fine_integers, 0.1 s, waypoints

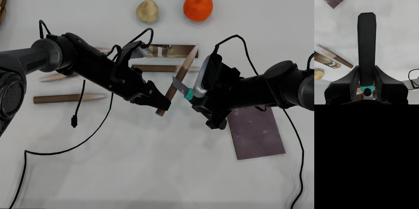R 321 -61 111, 18 60 -78, -92 38 8, 26. L 304 25 137, -21 -81 -55, 42 43 -80, 17. Camera -12 14 861, 40 3 -92, 3 -100 -1
32136,-6077,11110,-14059,21520,5785,2573,30428,2549,13722,7602,26345,-14847,1709

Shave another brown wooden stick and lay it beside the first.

36572,-8491,11287,-14080,21577,5545,0,30549,2618,13663,7679,26280,-14870,0
